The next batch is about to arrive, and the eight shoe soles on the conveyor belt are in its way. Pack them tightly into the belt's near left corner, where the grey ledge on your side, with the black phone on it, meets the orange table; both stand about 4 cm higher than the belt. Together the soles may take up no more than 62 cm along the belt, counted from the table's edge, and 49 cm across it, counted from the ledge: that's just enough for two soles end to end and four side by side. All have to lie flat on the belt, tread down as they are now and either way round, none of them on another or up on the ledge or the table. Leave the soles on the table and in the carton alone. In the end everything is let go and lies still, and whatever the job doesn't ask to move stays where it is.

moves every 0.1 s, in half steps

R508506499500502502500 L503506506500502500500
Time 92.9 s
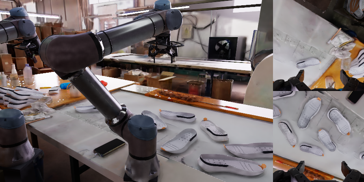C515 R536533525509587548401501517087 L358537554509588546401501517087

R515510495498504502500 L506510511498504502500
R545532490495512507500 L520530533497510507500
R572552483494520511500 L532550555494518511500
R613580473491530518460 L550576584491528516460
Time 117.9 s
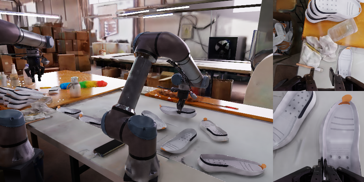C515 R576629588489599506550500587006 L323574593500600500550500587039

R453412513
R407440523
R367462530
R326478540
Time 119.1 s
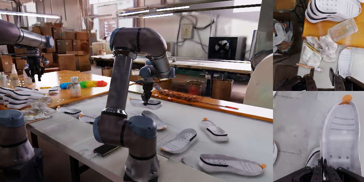C515 R512620602490599506551500586006 L323574593500600500550500587039

R257498552500502500493
R257498552
R257500550
R257500550
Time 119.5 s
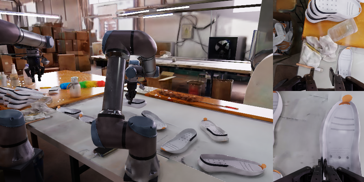C515 R483620609490599506551500586006 L323574593500600500550500587039

R257500550
R255500551
R255500551500502500494
R255500551
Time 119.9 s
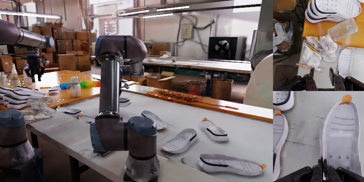C515 R454620615490599506552500586006 L323574593500600500550500587039

R255500551
R255500551
R257500548
R257500548
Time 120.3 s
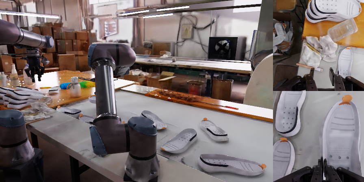C515 R425620621490599506552500585006 L323574593500600500550500587039

R257500548502502500493
R270500544
R284500541
R325500532
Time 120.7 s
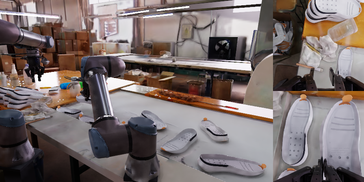C515 R397620627490599506553500585006 L323574593500600500550500587039

R362502523
R409502515
R445502508
R470500503
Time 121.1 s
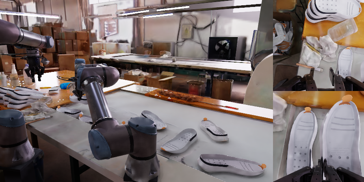C515 R384620630490599507553500585006 L323574593500600500550500587039

R486500501
R492500499
hold
hold
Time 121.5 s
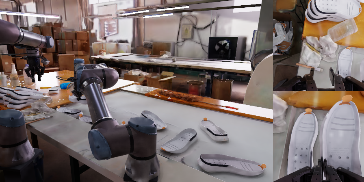C515 R383620630490599507553500585006 L323574593500600500550500587039

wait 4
R500504500
R500510498
R497526496
R495542493
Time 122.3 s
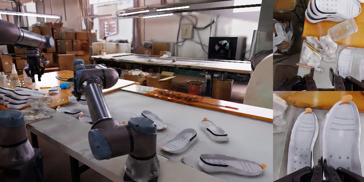C515 R382622629490599507553500585006 L323574593500600500550500587039

R495558495
R495572495
R497576496
R500580498
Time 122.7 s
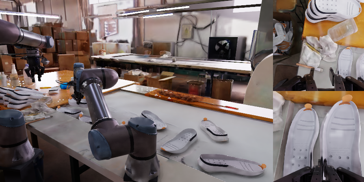C515 R382629629490599507553500585006 L323574593500600500550500587039

R500576498
R500566500
R500552500
R500540500
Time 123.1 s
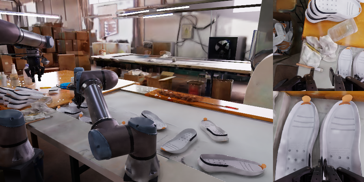C515 R382637629490599507553500585006 L323574593500600500550500587039

R500526500500498500514
R500518498500498500513
R500510498500498500513
R500506498500500500513
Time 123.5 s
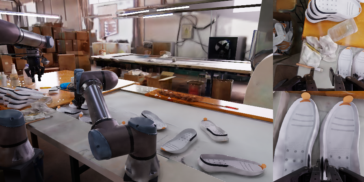C515 R382639629490599507553499585013 L323574593500600500550500587039

R500504500498500500506
hold
hold
hold
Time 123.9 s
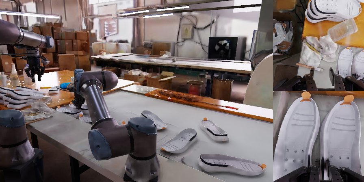C515 R382640629490599506552500585019 L323574593500600500550500587039

hold
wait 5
R500488498
R500476498
R500442498
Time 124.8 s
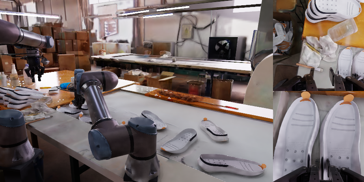C515 R382639629490599506553501585019 L323574593500600500550500587039

R500408498
R513394494502496500521
R528394485502494500521
R564418462502486498521
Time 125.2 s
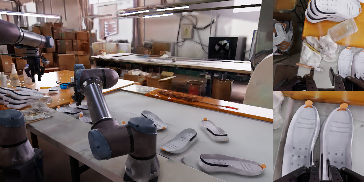C515 R383629628490599506552500586025 L323574593500600500550500587039

R599442441502478498521
R638464418503470495508
R668478398503462495500
R688488384503458495500
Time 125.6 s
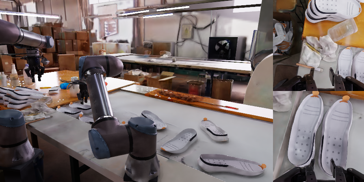C515 R395624621491599505544499590040 L323574593500600500550500587039

R701492374503454493500
R708494371503454493500
R710496368503452493500
R712496368503452493500
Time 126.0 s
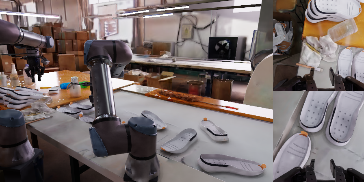C515 R419623607492600505526498597040 L323574593500600500550500587039

R712496368503452495500
R712496368501452496500
R712496368501452496500
R712498368501452496500
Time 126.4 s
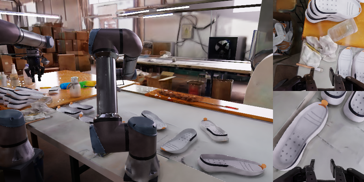C515 R445623591493600504506497600040 L323574593500600500550500587039

R710498368501452496500
R710498368501452496500
R710498368501452494500
R710498368501452494500
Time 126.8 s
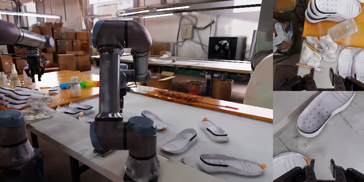C515 R471623576494600503486496599040 L323574593500600500550500587039

R710498368501452494500
R710498368501452496500
R710498368501452496500
R710500368499452496500
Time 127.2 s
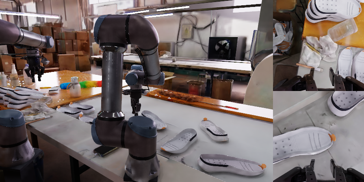C515 R500623559496600502464497593040 L323574593500600500550500587039

R710500370499452496500
R710500370499452496500
R708500369499452496500
R708500369499452496500
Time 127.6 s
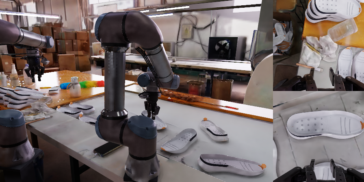C515 R526623543497600501446498584040 L323574593500600500550500587039

R708500369499452496500
R699498374499454496500
R690498380499458496500
R655498401499464496500
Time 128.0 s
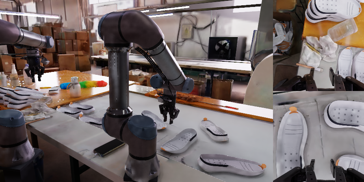C515 R548623530499600501432499574040 L323574593500600500550500587039

R625500418499472496500
R583500444500480498500
R552500464500488498500
R529498480500494498500
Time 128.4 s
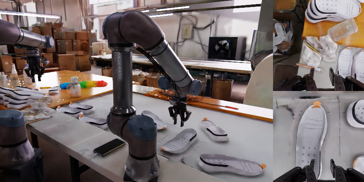C515 R562623521500600500424499565040 L323574593500600500550500587039

R514498489
R507498495
R504498497
hold
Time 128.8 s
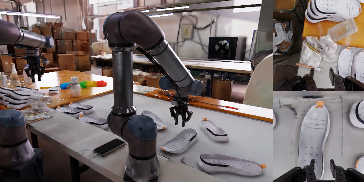C515 R564623520500600500424500565040 L323574593500600500550500587039

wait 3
R498506500
R498512500
R498538500
R498564500
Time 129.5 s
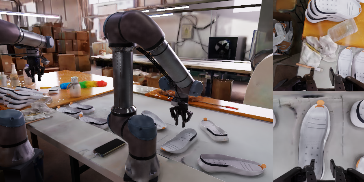C515 R564624520501600500424500565040 L323574593500600500550500587039

R498580500
R498590500
R498582500
R498574500
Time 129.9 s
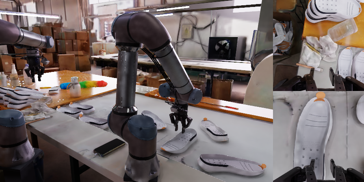C515 R564634520501600500424500565040 L323574593500600500550500587039

R496556501
R496540501
R498526500
R498516500
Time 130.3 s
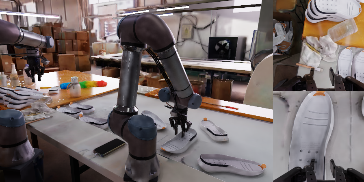C515 R564639520501600500424500565040 L323574593500600500550500587039

R498510500498498502460
R498506500498498502460
R498504500498498502460
hold
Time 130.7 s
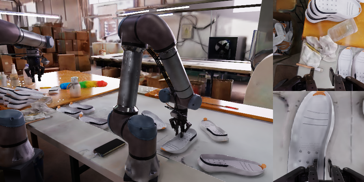C515 R563640520500600500423500564020 L323574593500600500550500587039

R500500500500500500473
R500500500500500500487
R500500500500500500495
R500500500500500500495
R500492500500500500495
R500482500
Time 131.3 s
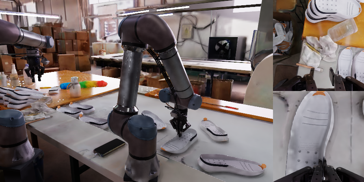C515 R563640520499600500423500564004 L323574593500600500550500587039

R500450500
R502420500
R500396502
R498380502
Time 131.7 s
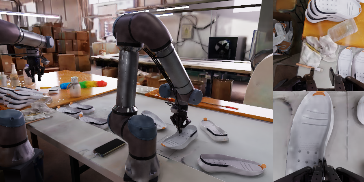C515 R563632520499600499423500564004 L323574593500600500550500587039

R479396516502508498495
R460414528502516498495
R423442557502530498495
R390466579500542500495
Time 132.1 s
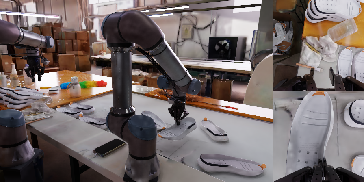C515 R560622522500600500426500567004 L323574593500600500550500587039

R356480603500556500495
R333490622500564500495
R317496633500570500495
R306498639500572500495
